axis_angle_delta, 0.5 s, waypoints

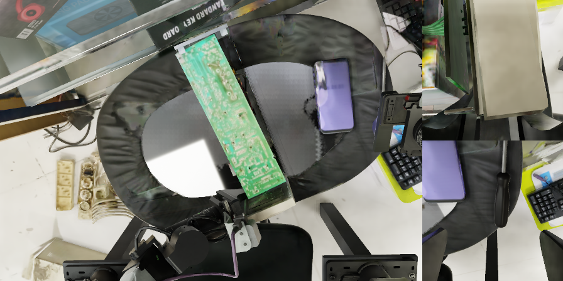R 368 -305 137, 33 0 -94, 2 -100 1, 86. L 211 -44 48, 27 -89 -37, -96 -29 0, 28. Camera 467 -13 784, -18 7 -98, -5 -100 -6

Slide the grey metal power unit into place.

right gripper: 8.7
left position: 0.3 2.5 3.9; rotation: -0.64 -0.62 -0.45 9.3; gripper: 0.0
